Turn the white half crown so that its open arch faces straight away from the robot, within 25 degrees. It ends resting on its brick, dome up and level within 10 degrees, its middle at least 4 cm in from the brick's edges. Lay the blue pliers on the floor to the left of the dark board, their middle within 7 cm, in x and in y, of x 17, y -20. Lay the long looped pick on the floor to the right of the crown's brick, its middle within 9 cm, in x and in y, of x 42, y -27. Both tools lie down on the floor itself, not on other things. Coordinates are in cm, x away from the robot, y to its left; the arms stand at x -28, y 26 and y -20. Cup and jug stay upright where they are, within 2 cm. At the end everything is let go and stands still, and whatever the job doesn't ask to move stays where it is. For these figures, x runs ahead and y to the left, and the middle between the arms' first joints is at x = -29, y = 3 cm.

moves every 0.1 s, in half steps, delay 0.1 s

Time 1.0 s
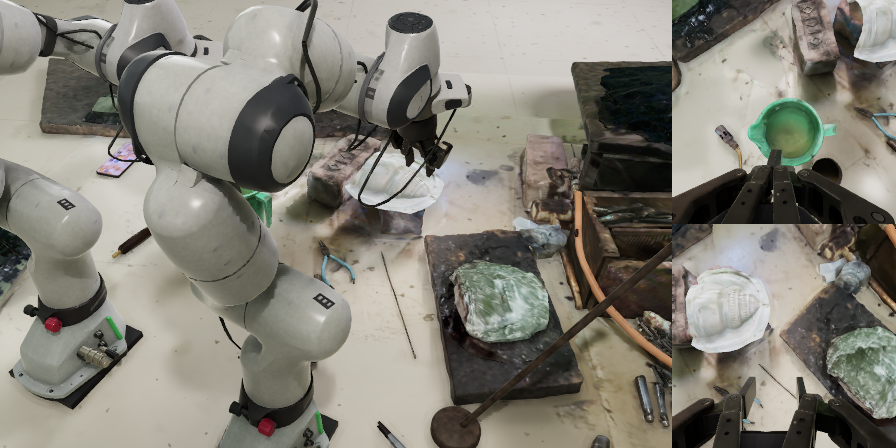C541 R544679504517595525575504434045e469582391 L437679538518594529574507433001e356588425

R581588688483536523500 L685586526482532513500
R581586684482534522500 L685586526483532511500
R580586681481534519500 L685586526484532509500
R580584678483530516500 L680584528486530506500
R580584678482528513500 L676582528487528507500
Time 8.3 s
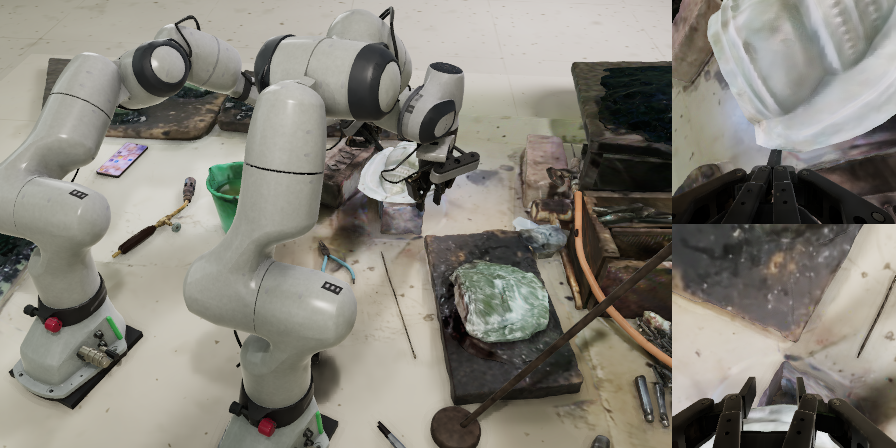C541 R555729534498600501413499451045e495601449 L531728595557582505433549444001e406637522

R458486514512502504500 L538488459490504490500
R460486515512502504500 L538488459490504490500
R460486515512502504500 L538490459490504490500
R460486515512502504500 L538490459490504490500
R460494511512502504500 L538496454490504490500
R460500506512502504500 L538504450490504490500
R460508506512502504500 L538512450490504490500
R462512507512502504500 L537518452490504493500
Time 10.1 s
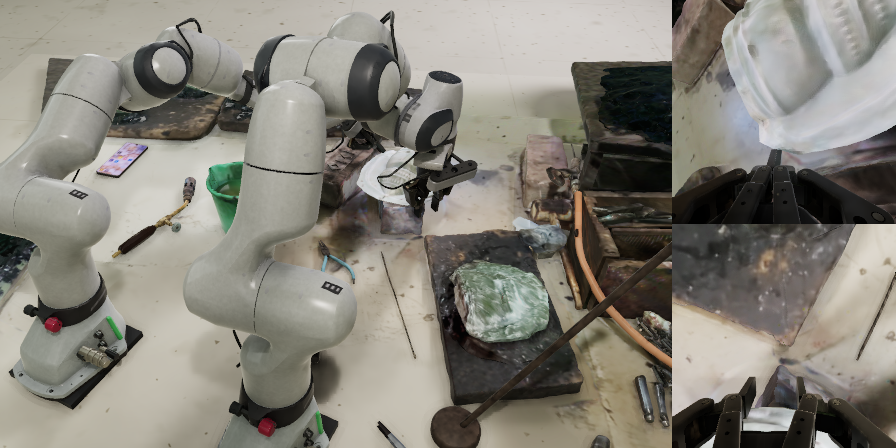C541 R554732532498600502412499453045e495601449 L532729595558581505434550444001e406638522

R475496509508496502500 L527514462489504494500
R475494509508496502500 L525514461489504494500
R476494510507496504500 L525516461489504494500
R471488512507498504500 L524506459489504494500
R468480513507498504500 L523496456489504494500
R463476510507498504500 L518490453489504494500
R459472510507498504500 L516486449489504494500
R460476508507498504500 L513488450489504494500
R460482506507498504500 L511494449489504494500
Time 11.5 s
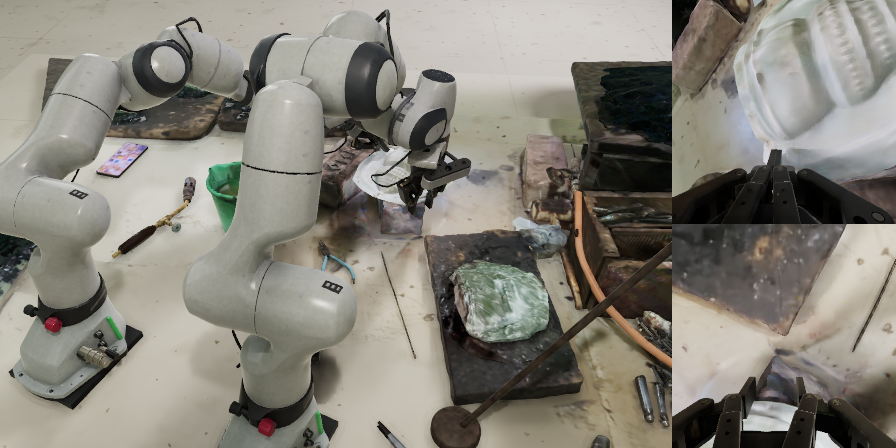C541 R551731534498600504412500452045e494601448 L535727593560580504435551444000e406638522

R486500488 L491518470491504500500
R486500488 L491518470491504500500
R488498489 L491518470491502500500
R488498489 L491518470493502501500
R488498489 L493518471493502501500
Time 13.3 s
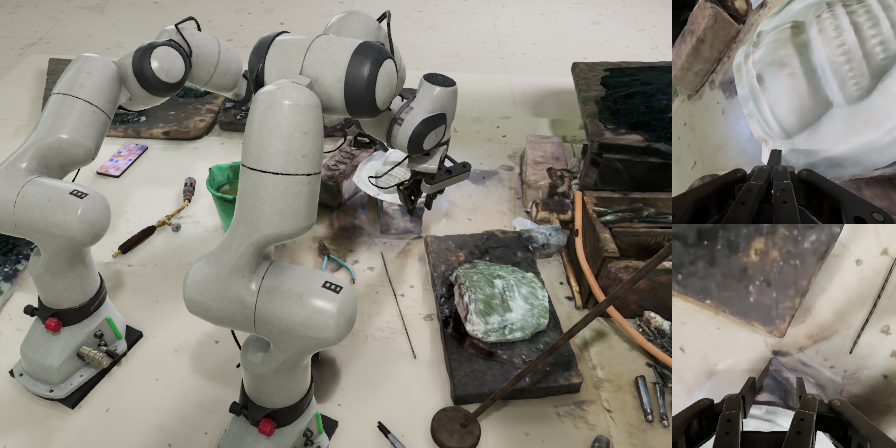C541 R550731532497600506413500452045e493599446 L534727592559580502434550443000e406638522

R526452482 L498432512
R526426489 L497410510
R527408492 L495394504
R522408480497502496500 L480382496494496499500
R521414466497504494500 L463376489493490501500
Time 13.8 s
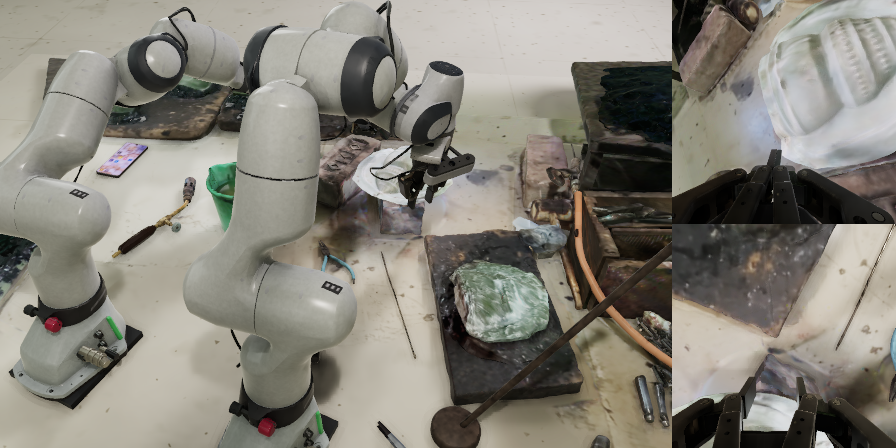C541 R549722530494600507412498452045e492595441 L534717594560580501434550444000e405633520

R511456436495510493500 L417394474486474504500
R500494410493518492500 L375414458480462508500
R484538373490528490500 L327430442476448512500
R475562351489534487500 L293438433473440513500
R467574337489538487500 L273442424475432514500
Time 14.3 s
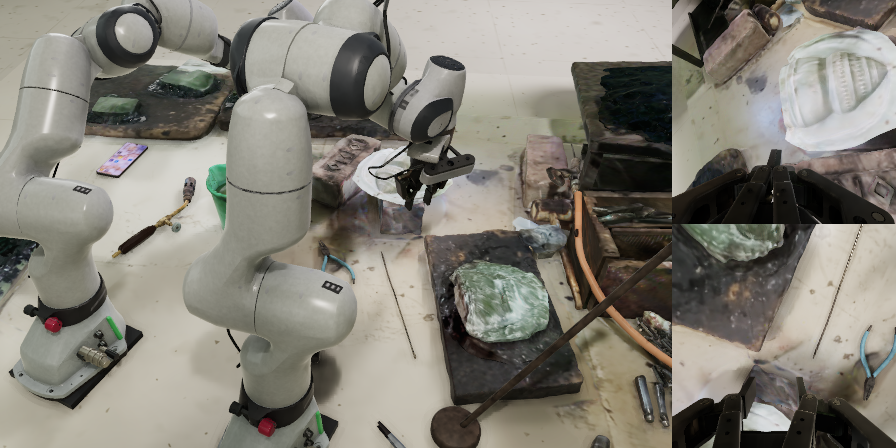C541 R545718516493600505409496458045e489589430 L521699592559581504445544428000e395616513

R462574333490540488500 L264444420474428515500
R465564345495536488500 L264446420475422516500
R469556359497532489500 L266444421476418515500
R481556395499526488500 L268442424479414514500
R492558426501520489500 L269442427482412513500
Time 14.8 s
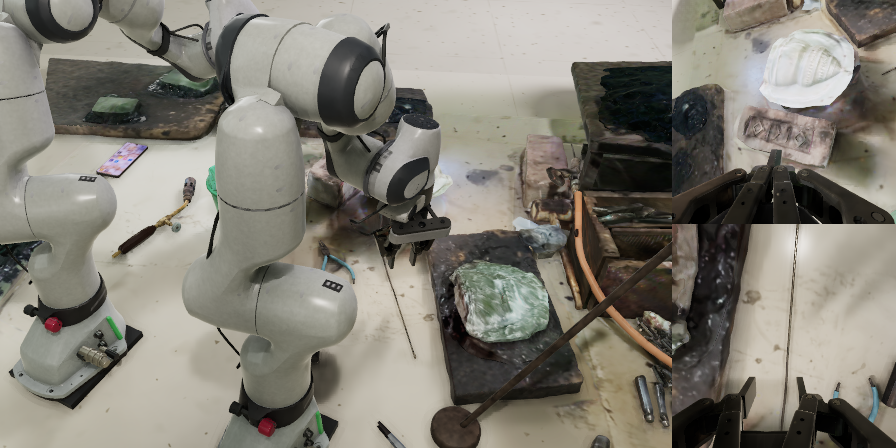C541 R534734486496600499403496478045e487585421 L483689582552584511480525405000e382591487

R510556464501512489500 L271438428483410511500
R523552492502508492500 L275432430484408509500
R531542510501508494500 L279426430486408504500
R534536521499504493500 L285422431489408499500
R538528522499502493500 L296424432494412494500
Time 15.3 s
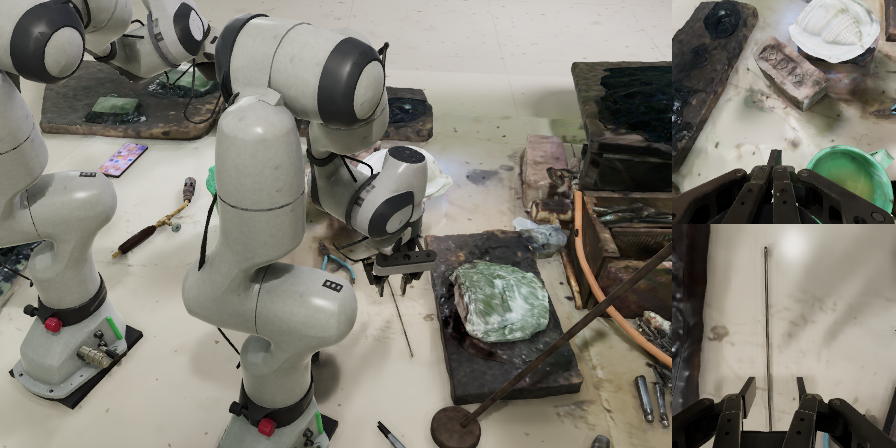C541 R529743476497600500401497484045e487585421 L443681571538589523532511406000e388583447

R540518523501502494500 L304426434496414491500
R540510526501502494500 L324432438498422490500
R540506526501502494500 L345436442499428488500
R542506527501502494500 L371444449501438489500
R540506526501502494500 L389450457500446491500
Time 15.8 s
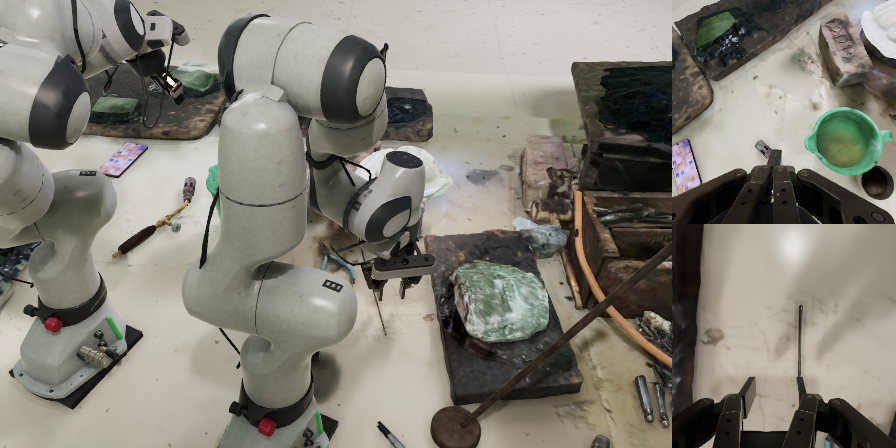C541 R529745476497600500401497484045e487586424 L408672561528589535573504432000e395591420

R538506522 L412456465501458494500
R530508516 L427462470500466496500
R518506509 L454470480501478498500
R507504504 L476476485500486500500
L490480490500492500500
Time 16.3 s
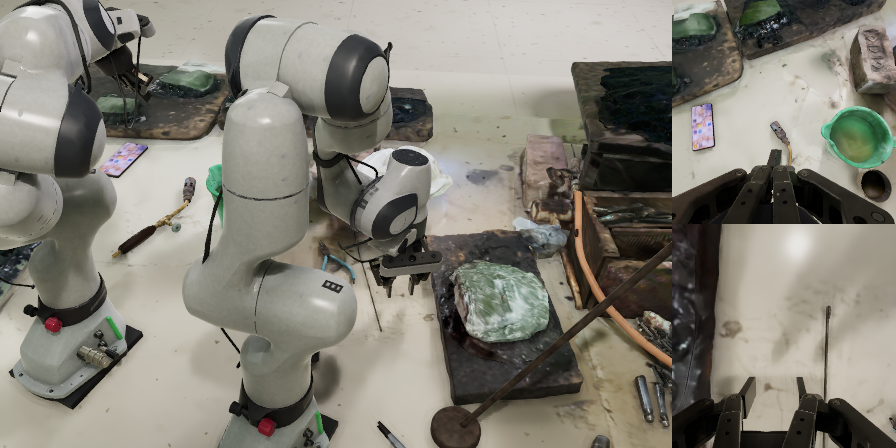C541 R534746479500600500401500485045e489587427 L394668557523589540587500450000e400597411

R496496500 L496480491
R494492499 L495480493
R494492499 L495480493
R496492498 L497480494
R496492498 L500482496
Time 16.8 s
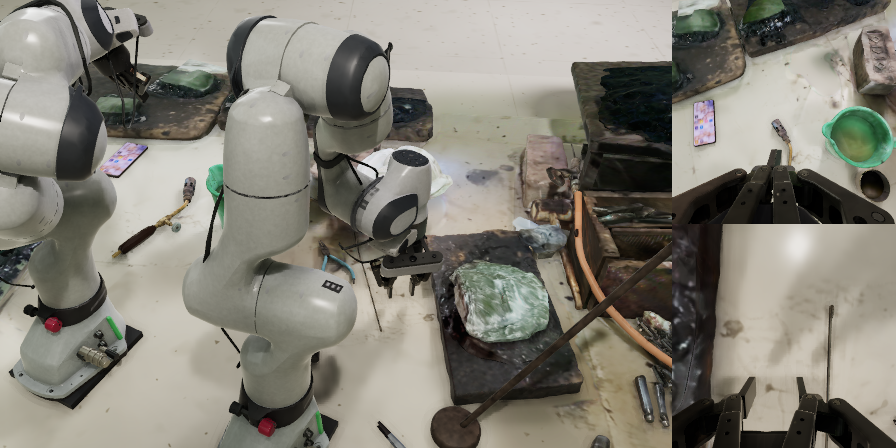C541 R535747479500600499401500485045e489588428 L393667556522589540588500452000e400598410

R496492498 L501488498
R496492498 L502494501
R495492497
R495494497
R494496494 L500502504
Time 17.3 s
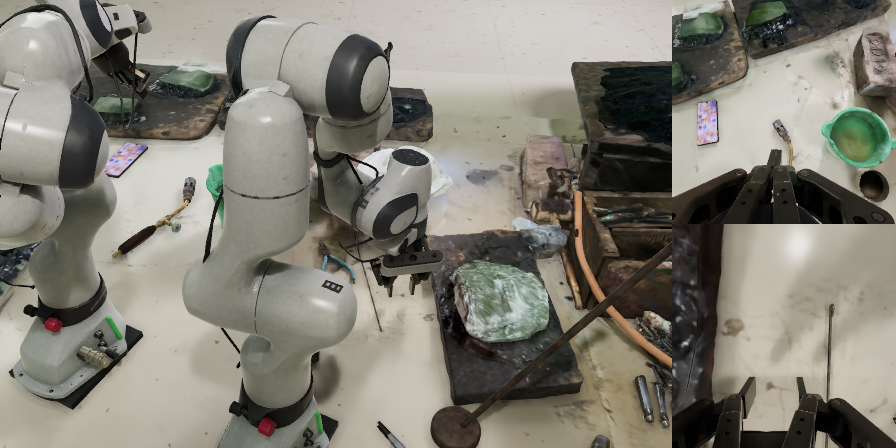C541 R535746479500600500401500485045e489588428 L393665555521588541588501453000e401599408

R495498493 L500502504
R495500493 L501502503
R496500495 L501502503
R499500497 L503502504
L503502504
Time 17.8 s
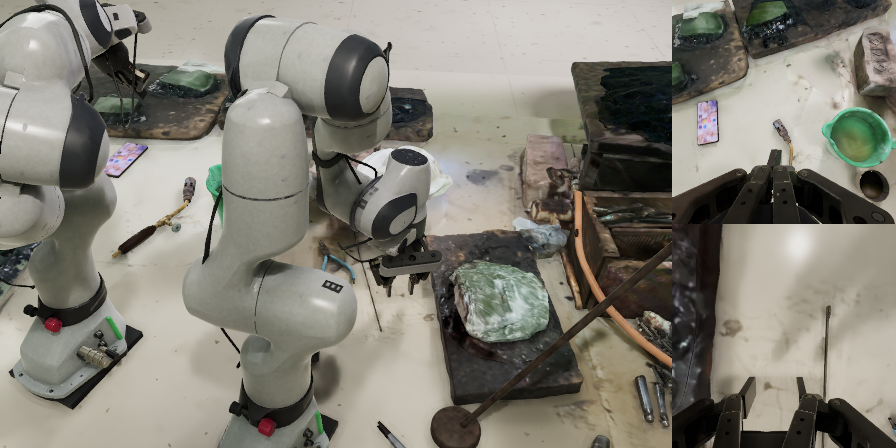C541 R534746479500600500401500485045e489587427 L392665555521588541588501453000e401599408

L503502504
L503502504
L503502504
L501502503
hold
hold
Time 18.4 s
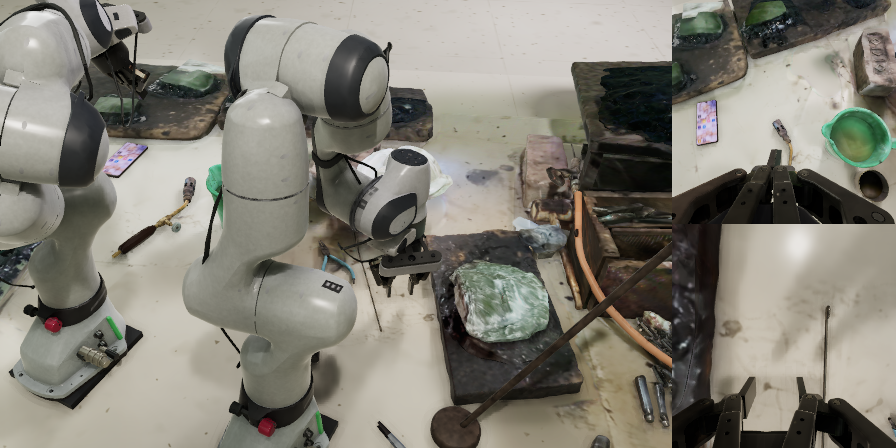C541 R534746479500600500401500485045e489587427 L393665555522589541588500453000e401599409

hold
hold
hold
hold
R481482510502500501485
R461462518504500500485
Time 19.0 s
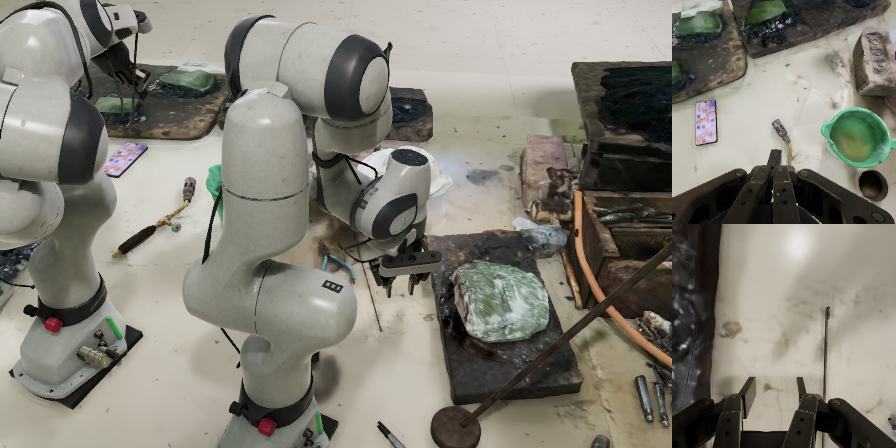C541 R534746478500600500401500485045e488587426 L393665555522589541588500453000e400599409

R433466528508502502486
R410476534511502501500
R414500525510502503500
R429522519508502502500
R459530510506502501500
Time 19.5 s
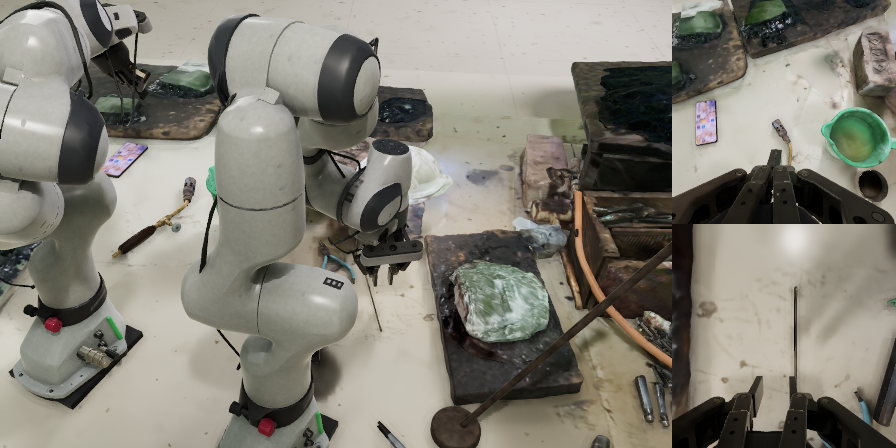C541 R523742483499600503401499486030e485585422 L393665555522589541588500453000e400599409

R481532506
R496528503
R504526502
R505522503
R505520503
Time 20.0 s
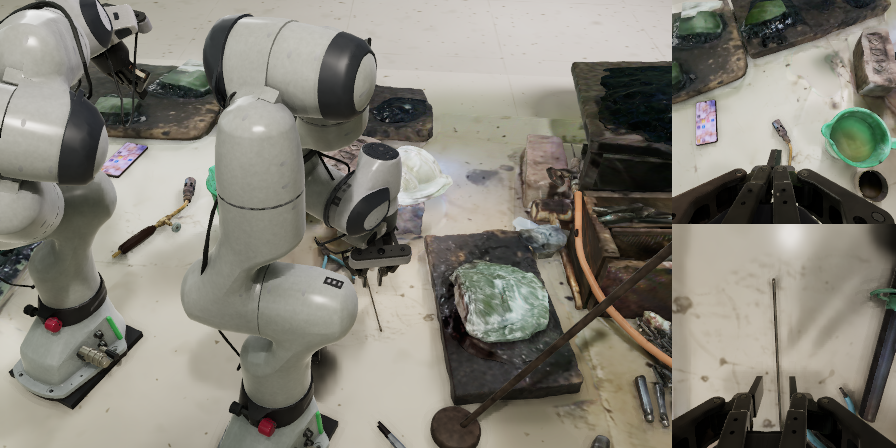C541 R519743484498600505401499487030e484585423 L393665555522589541588500453000e400599409

R505520503
R505520503
R504518502
R502516501
R501508503
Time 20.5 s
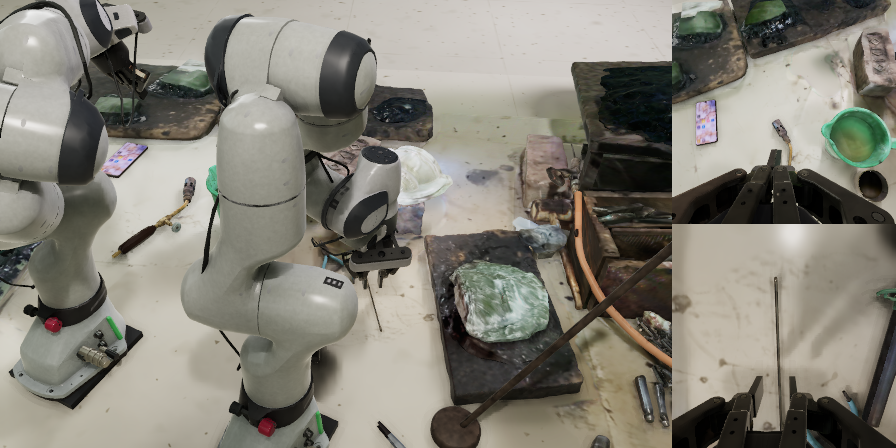C541 R519745484499600505401499486030e484586425 L393665555522589541588500453001e400599409

R503502504
R503496506
R502494508
R502494505
R501496503
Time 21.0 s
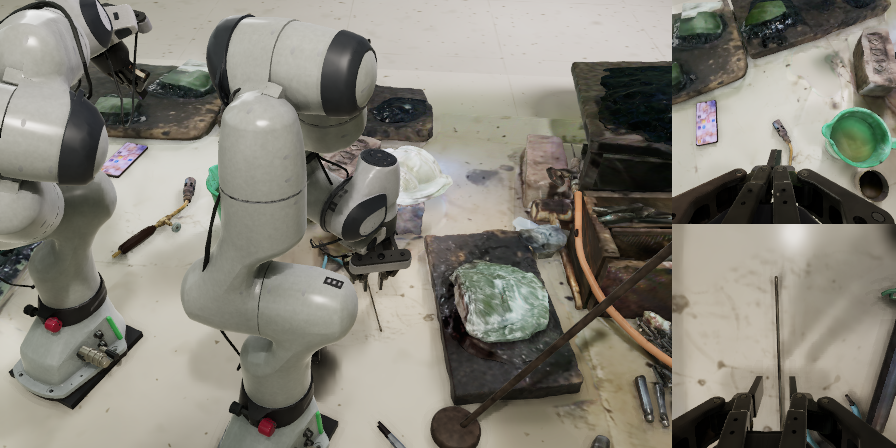C541 R519746484499600505401500486030e484586427 L393665555522589541588500453000e400599409

hold
hold
hold
hold
hold
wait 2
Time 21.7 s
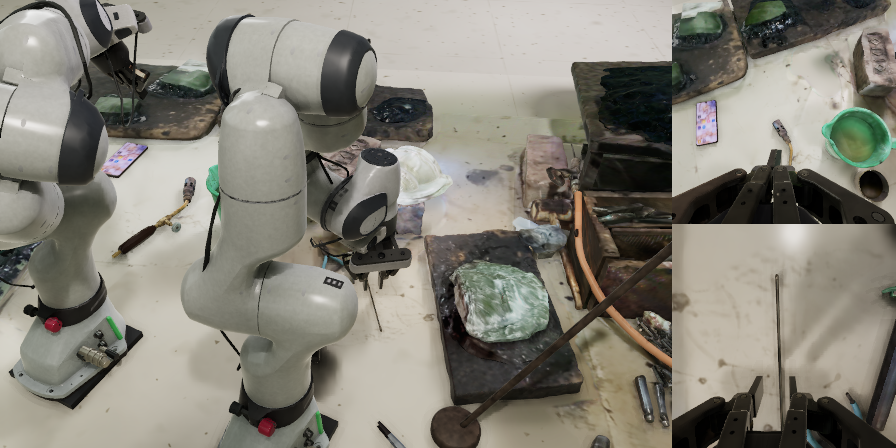C541 R519746484499600505401500486030e484586427 L393665555522589541588500453000e400599409

hold
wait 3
R499502497
R496508495500498500500
R495512493
R494516494
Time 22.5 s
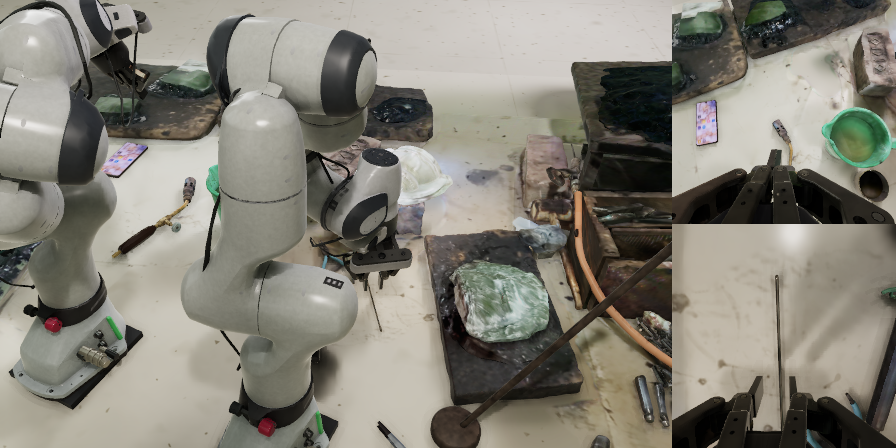C541 R520746484499600505401499486030e484586427 L393665555522589541588500453001e400599409

R494520494
R497524494
R498526495
R500526496
R502524496
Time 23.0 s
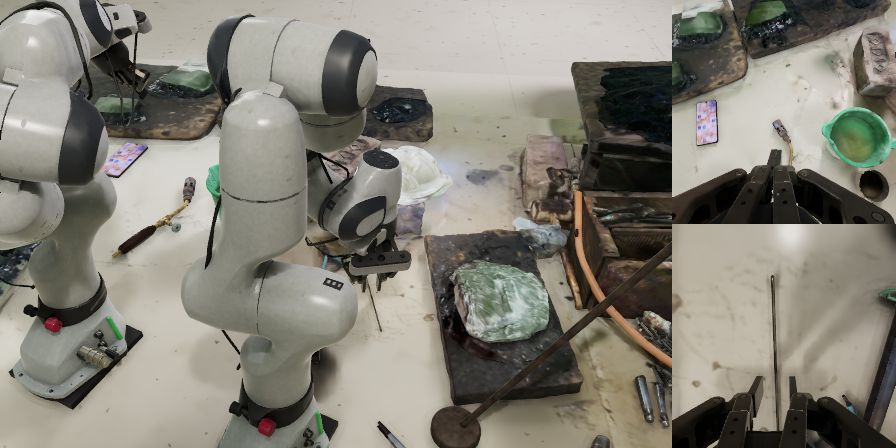C541 R518747484497600505401498486030e485587428 L393665555522589541588500453000e400599409

R503524499
R504522500
R506522501
R506522501
R505522503
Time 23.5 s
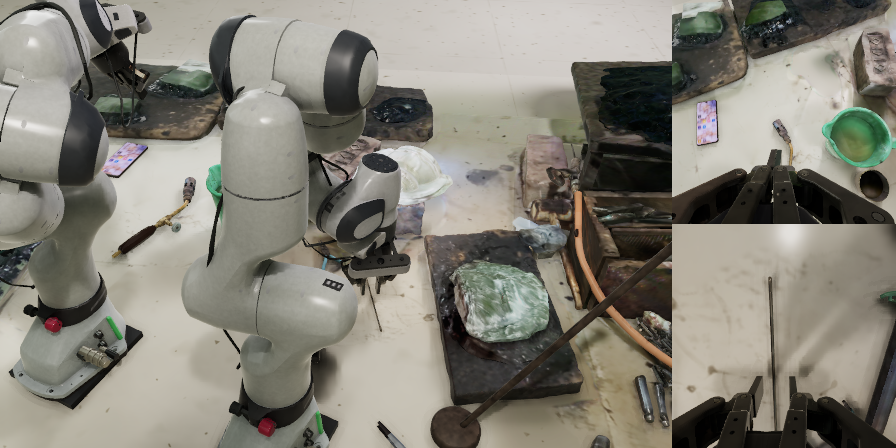C541 R518749483497600505401498486030e485587429 L392665555522589541588500453000e401599409

R505522503
R504522505
R506522506
R507524504
R507524504
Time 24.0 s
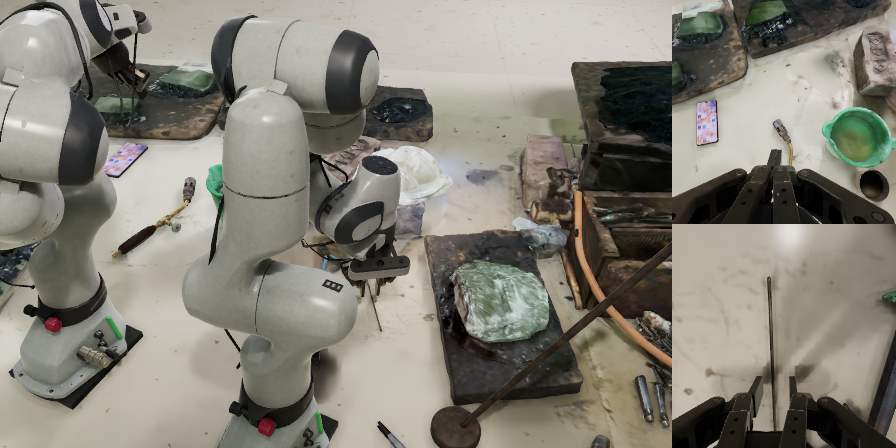C541 R518750483497600505401498486030e485588430 L392665555522589541588500453001e401599409

R507524504
R507524504
R504522505
R504522505
R505522503
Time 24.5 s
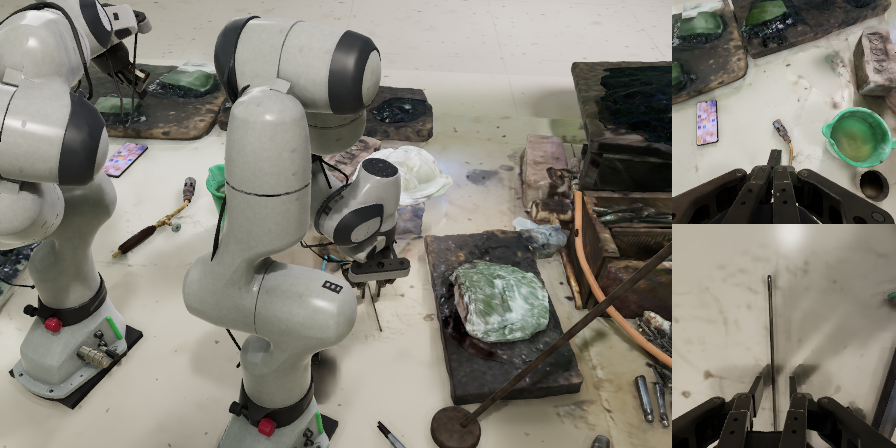C541 R518751483497600505401498486030e486589432 L392665555522589541588500453001e401599409

R505526503
R505524503
R505522503
R500500500500500500500
hold
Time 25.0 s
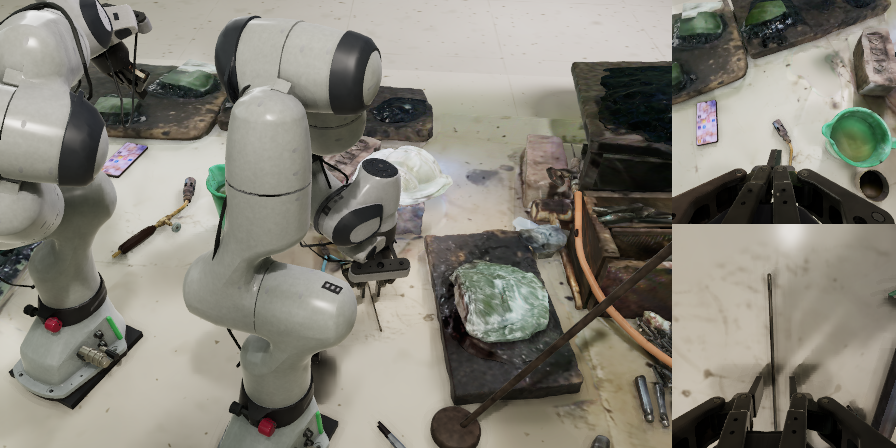C541 R518751483497600506401498486030e486589432 L393665555522589541588500453001e400599409

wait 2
R500500500500500500470
R498500499500500500470
R498500499500500500471
R496502498500500500487
hold
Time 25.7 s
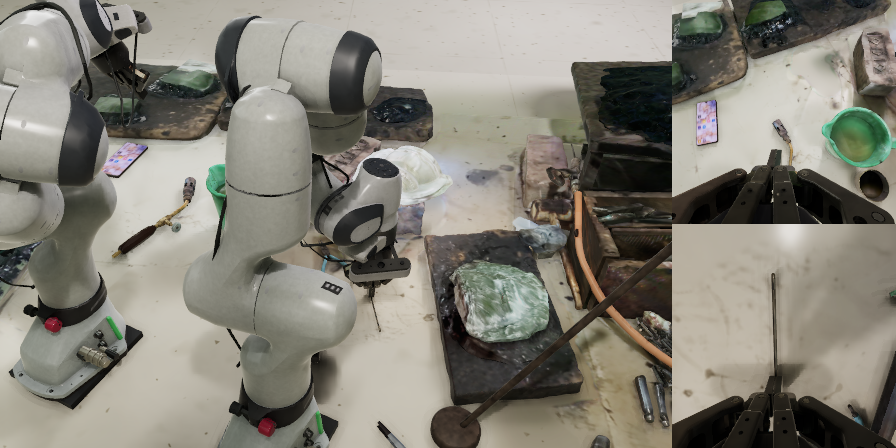C541 R518751483497600506401498486002e486589432 L393665555522589541588500453001e400599409

hold
hold
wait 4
R499482497
R499462497
R507428513500490500498
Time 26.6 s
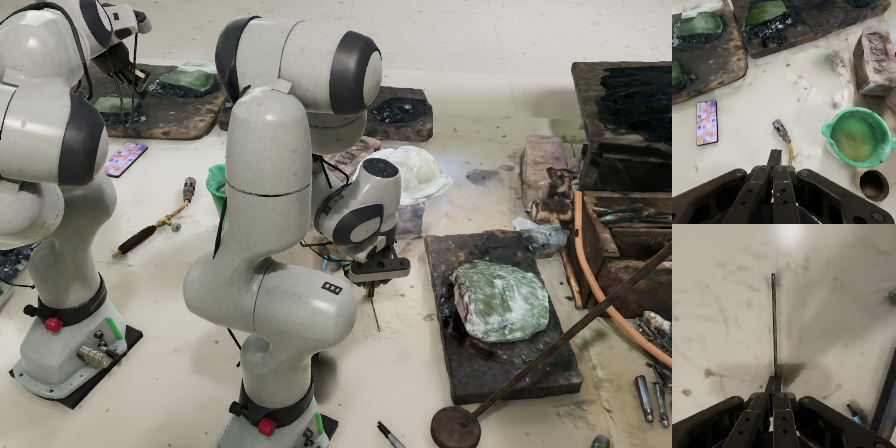C541 R518751483497600506401498486002e486588430 L393665555522589541588500453001e400599409

R511398526500482500498
R526374561501462498498
R540362591502444496498
R557364614502430496498
R570374623500420496498
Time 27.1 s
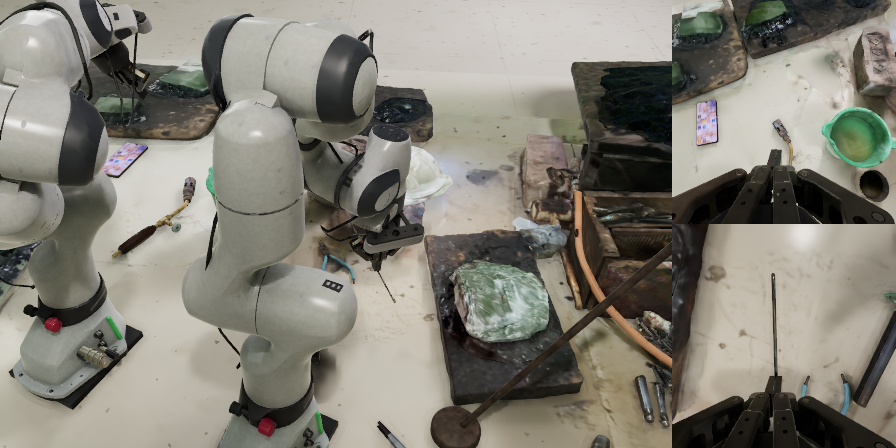C541 R522734492495600505406498465002e484584420 L393665555522589541588501453001e400599409

R588400628497412494498
R603422630496410491498
R630462626494406490498
R652496624492404489498
R673522617491404491498
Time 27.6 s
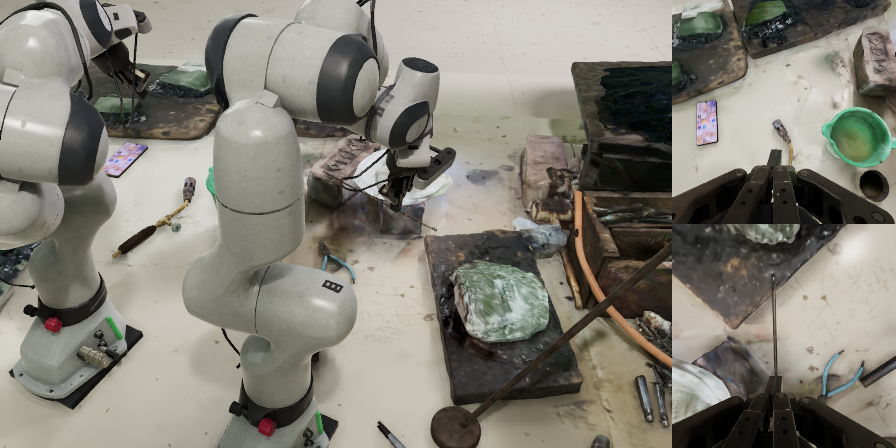C541 R535713515494600507440502420002e486585422 L393665555522589541588501453001e400599409

R681534615492404494498
R685536612493404496498
R682532610495404497498
R671536605494410499498
R661540597496416498498
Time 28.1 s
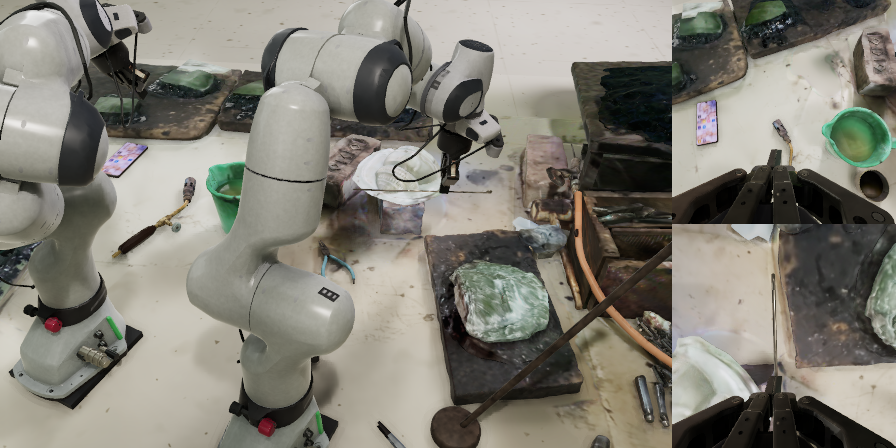C541 R565714531494600502500502400002e500599442 L393665555522589541588501453001e400599409

R630564578496434498498
R604586560495450497498
R571622538493470496498
R548644525494480494498
R532640517494490494498
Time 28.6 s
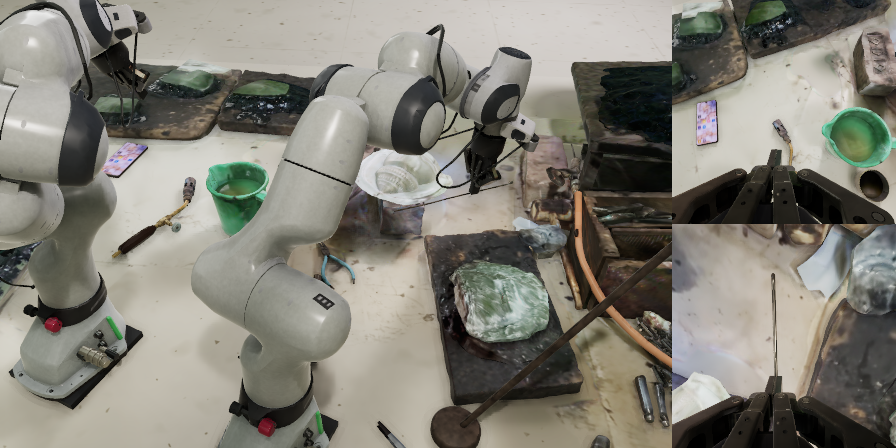C541 R584726541492600500536503407002e514618454 L393665555522589541588501453001e400599409

R526628514495494493498
R523598512498496492498
R523574512498498492498
R521552511498498492498
R520538509499498493498
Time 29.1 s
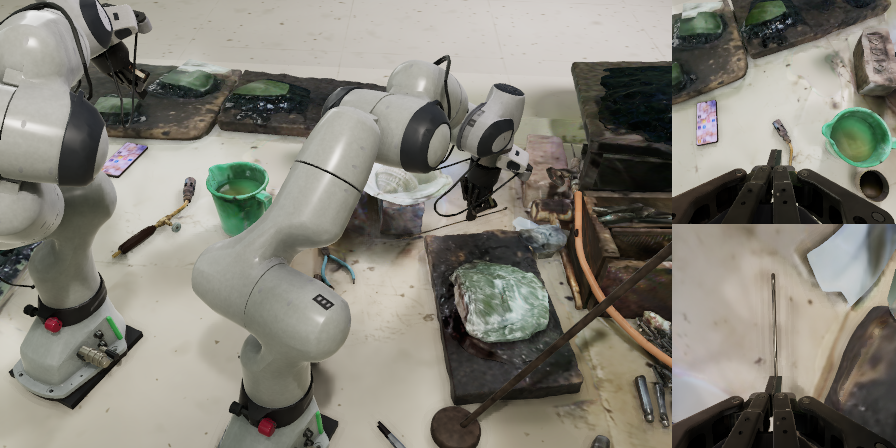C541 R585746542492600499538502408002e518629459 L393665555522589541588501453001e400599409

R520530509499498493498
R519526508498498495498
R519522508497498494498
R519520508497498494498
R517518507497498494498
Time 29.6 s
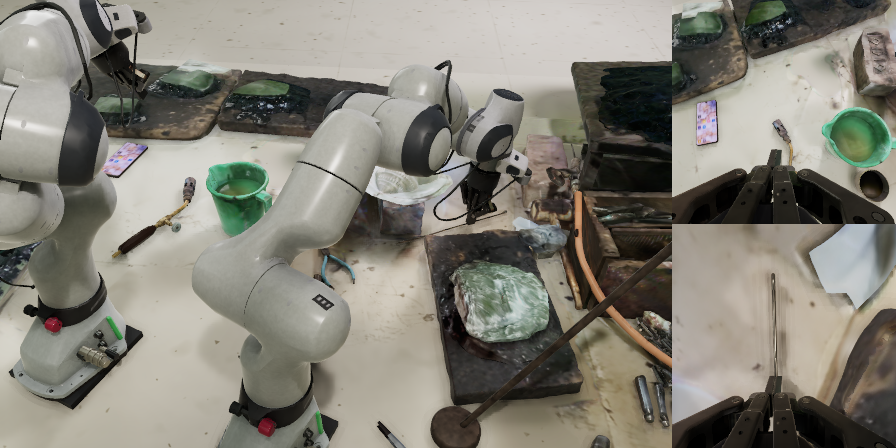C541 R585749542492600499539502408002e519631459 L393665555522589541588501453001e400599409

R515518506497498494498
R515518506497498494498
R514516503497498494498
R512512502497500494498
R511506501
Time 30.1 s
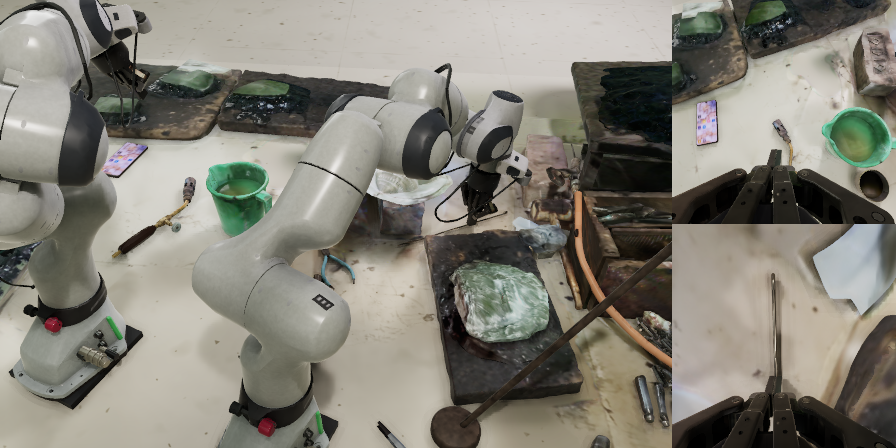C541 R586750543493600498539501408002e519633460 L393665555522589541588501453001e400599409

R506502501
hold
hold
hold
hold
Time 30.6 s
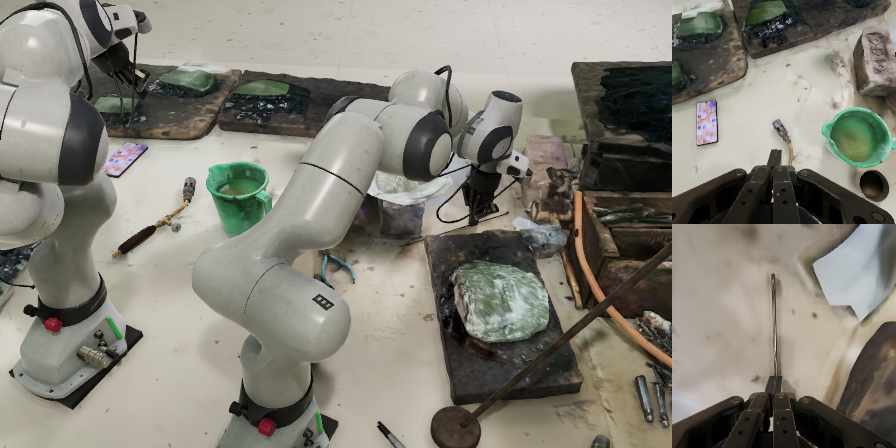C541 R587751543495600498539500408002e519634460 L393665555522589541588501453001e400599409

hold
hold
hold
hold
hold
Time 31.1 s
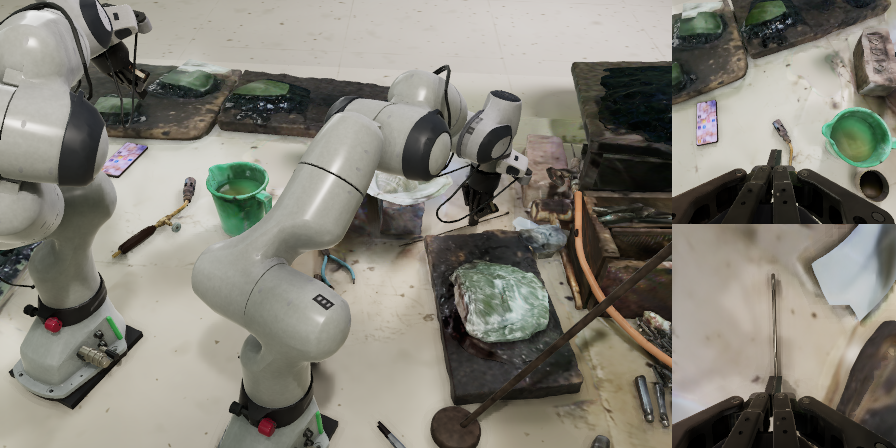C541 R587751543495600497539499408002e519634461 L393665555522589541588500453001e400599409

hold
R499502497502500501520
R499502497502500501520
R499500497502500501520
R500500500500500500507
R500500500
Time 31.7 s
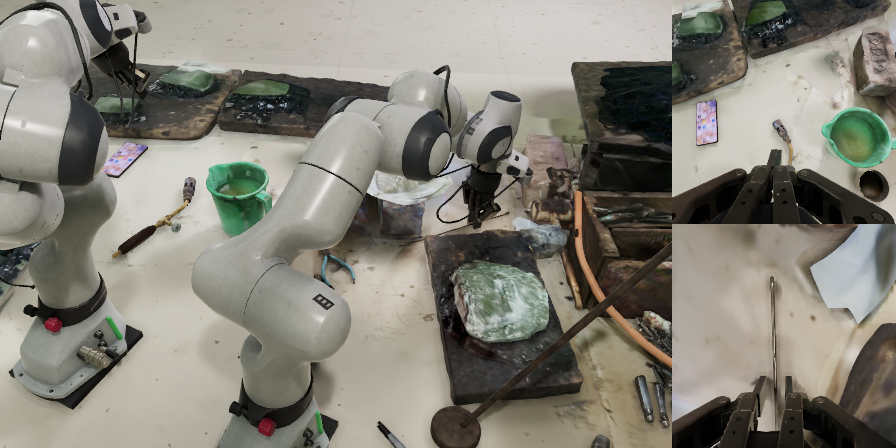C541 R588751544496600498539499408022e519634461 L393665555522589541588500453001e400599409

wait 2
R500482500
R500466500
R498428499
R498392499
R481360485499492502500
R461340468499486502500
R422356438499470502500
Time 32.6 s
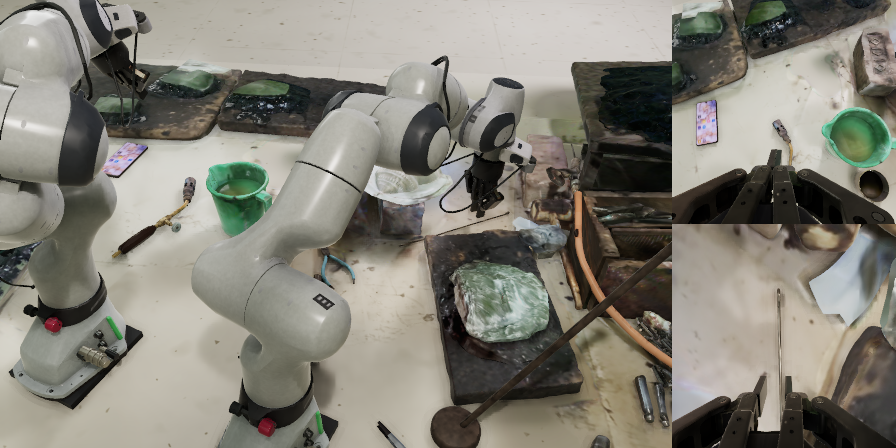C541 R589740545498600499539500408022e517629459 L393665555522589541588500453001e400599409

R385382409498456504500
R344416381497440505500
R319438367500430504500
R301456367501418503500
R293464370502410501500
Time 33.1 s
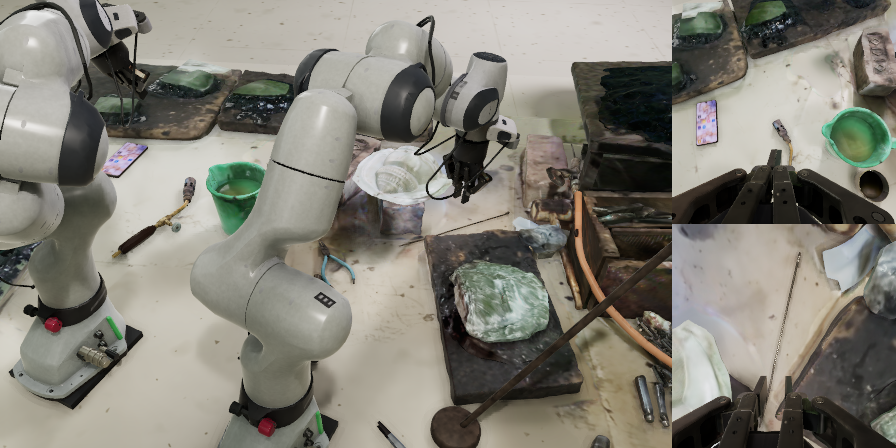C541 R572724534498600498563500423022e507607448 L393665555522589541588500453001e400599409

R289470386504402502500
R290474400504398500500
R294488422503400499500
R299504439504402497500
R308530457504408497500
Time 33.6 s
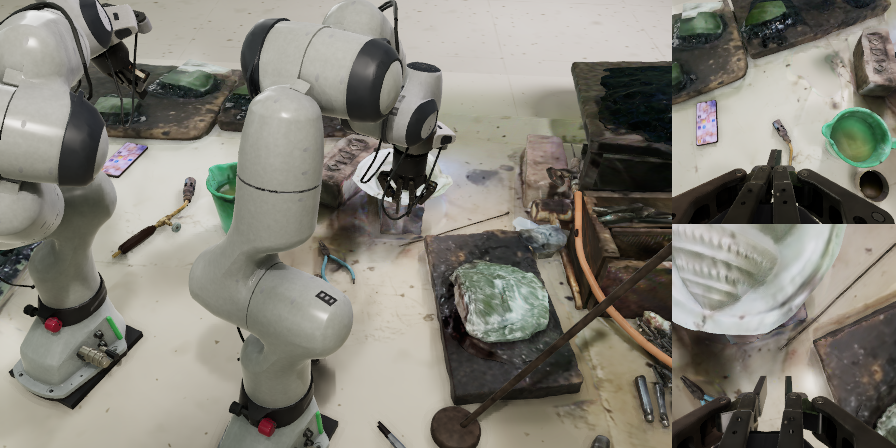C541 R535723521498600499596501471022e493591433 L393665555522589541588500453001e400599409

R317550469504414497500
R340560476502424496500
R357562483501430498500
R396568488501446498500
R427576493500458500500
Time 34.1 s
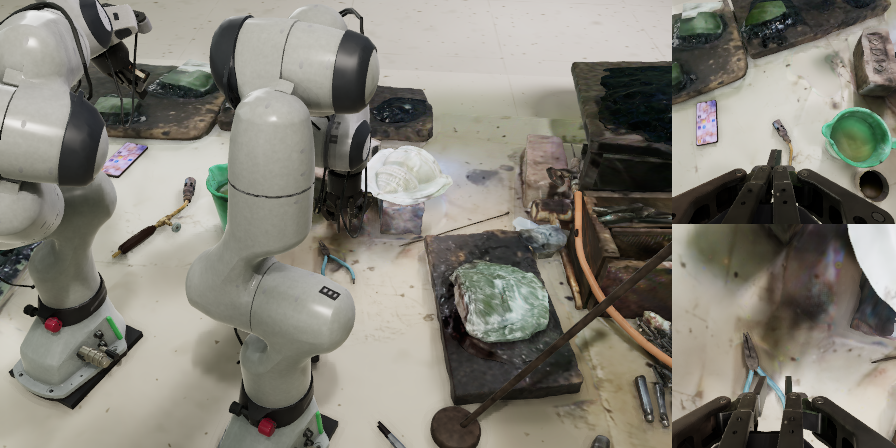C541 R502734518500600500598500519022e485589432 L393665555522589541588500453001e400599409

R465574493500474500500
R488566493498482499500
R500546496498488499500
R504528497498492499500
R504508502
